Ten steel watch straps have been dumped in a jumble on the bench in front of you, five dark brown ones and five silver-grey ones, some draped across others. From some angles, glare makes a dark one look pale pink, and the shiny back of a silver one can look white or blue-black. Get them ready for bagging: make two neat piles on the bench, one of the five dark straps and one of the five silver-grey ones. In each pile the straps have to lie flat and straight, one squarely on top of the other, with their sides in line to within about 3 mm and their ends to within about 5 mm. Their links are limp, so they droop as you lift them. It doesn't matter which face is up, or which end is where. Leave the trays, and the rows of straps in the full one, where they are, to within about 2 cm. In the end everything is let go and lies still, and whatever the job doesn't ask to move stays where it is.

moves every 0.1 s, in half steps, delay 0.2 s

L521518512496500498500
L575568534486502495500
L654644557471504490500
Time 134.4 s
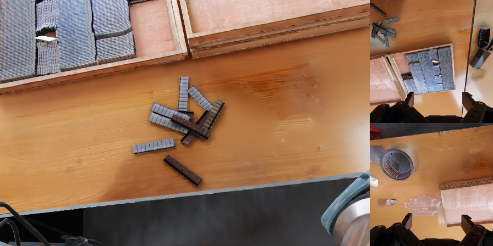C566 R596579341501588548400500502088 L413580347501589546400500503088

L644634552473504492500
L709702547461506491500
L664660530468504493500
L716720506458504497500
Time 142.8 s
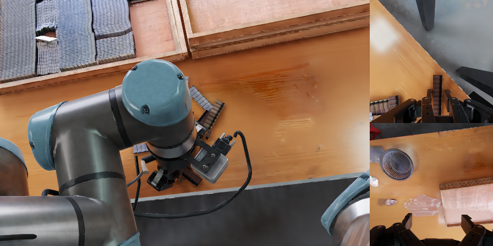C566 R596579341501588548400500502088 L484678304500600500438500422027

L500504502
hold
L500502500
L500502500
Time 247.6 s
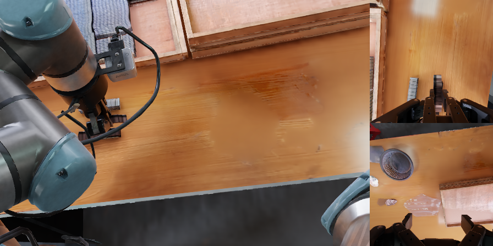C566 R596579341501588548400500502087 L448666325500600500519500402018

L482502495500510500490
L490502497
L496500498
hold
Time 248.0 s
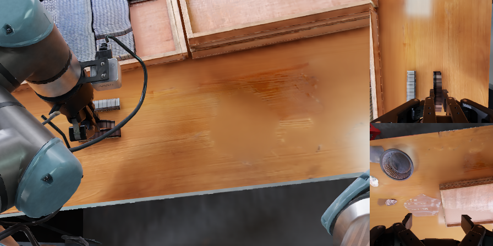C566 R596579341501588548400500502087 L443666324500600500510500401018

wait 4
L502512500
L502524500
L502534502
L502534502
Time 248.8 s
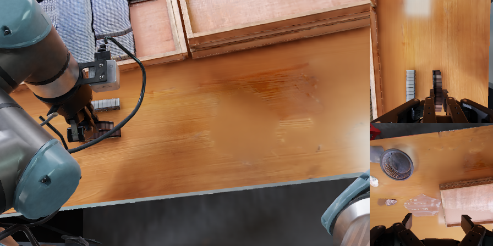C566 R596579341501588548400500502087 L443667323500600500510500400018

L502536502
L502534500
L502534500
L500530500
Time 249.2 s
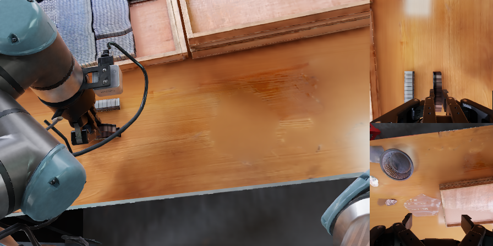C566 R596579341501588548400500502087 L443671323500600500510500400018

L500522500
L500514500
L500508500500500500514
L500504500500500500509
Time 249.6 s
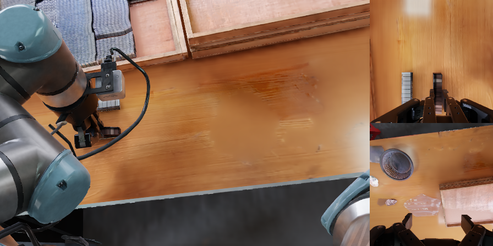C566 R596579341501588548400500502087 L443674323500600500510500400018

L500472500500500500509
L500440500500500500509
L500440502500500500507
L502450502
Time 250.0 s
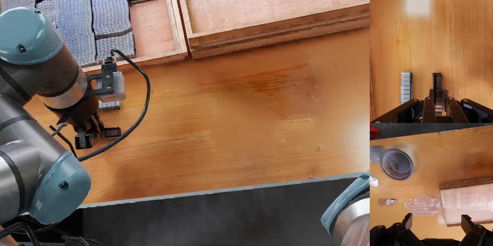C566 R596579341501588548400500502087 L443674323500600500510500400029

L502468502
L500482500
L500488500
L500492500
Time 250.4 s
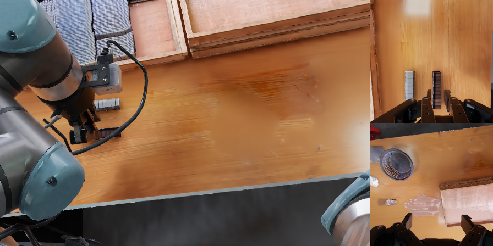C566 R596579341501588548400500502087 L443669323500600500510500400027

L500494502
hold
hold
hold
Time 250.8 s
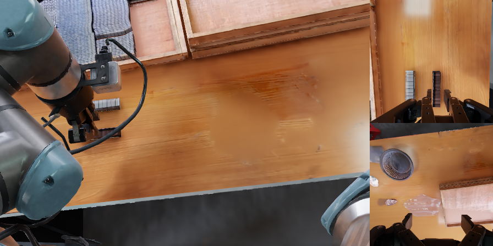C566 R596579341501588548400500502087 L443667323500600500510500400027

hold
hold
L484464497500500500540
L466428495500500500540
L450392494500500500540
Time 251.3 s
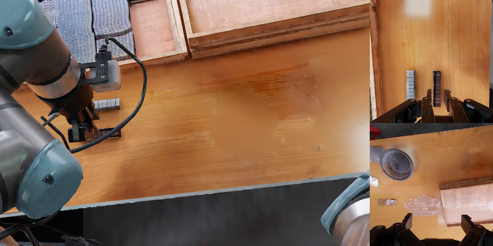C566 R596579341501588548400500502087 L443667324500600500510500400027

L438368493500500500540
L448392494500500500540
L462424495500500500537
L478456494500500500523
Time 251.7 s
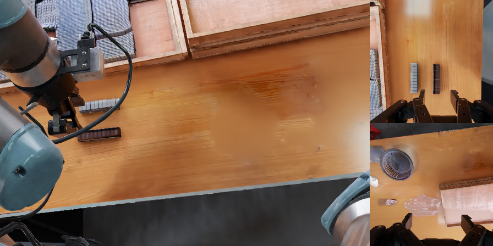C566 R596579341501588548400500502087 L437654323500600500510500400066

L488478497500500500522
L496490498500500500517
L498494498500500500507
hold
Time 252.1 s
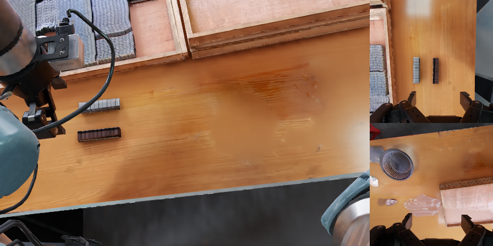C566 R596579341501588548400500502087 L435649323500600500510500400085

hold
hold
hold
hold
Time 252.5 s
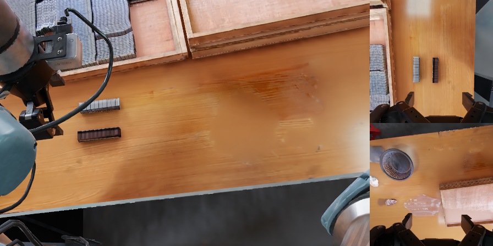C566 R596579341501588548400500502087 L434648322500600500510500400088

hold
hold
hold
hold
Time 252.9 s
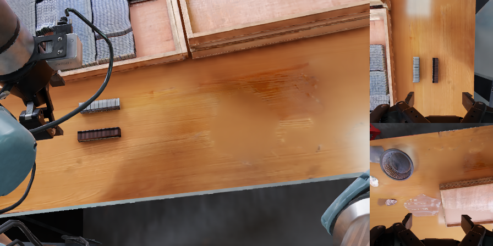C566 R596579341501588548400500502087 L435648322500600500510500400088

hold
hold
hold
hold
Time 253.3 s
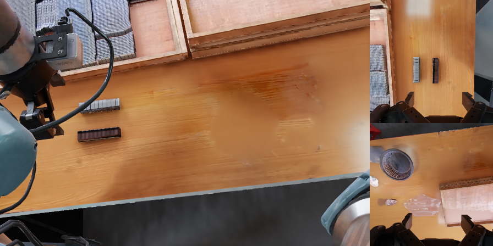C566 R596579341501588548400500502087 L435648323500600500510500400088

hold
hold
hold
hold
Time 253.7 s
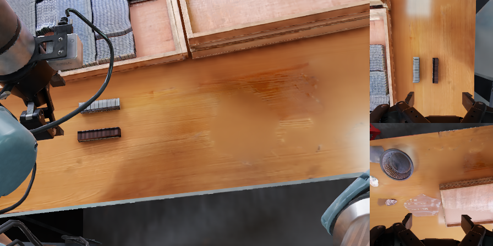C566 R596579341501588548400500502087 L435649322500600500510500400088

done
